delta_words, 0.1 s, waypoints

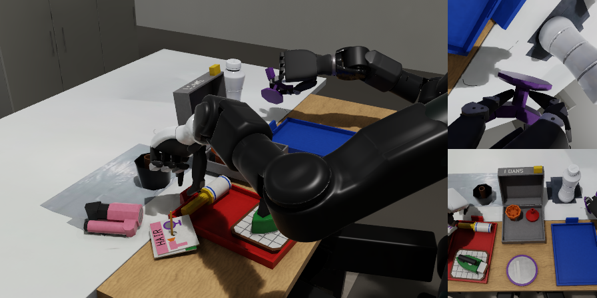R 139 485 1232, -57 68 47, -82 -51 -26, 16, tips 21 73 204, 16 113 201, 3 68 134, -20 76 137, -43 84 138. L -72 513 789, -4 100 -6, -49 3 87, 34, tips 6 87 185, 10 141 182, 20 97 133, 42 104 129, 65 111 125. Camera 578, 0 48 88, 100 -1 0

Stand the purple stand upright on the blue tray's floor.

R right 15 up 5 near 5 tipaway 14 ccw 10 tipright 3 close 11t500500500i500500500 L down 1 tipaway 1 open 5t500500500i500499500
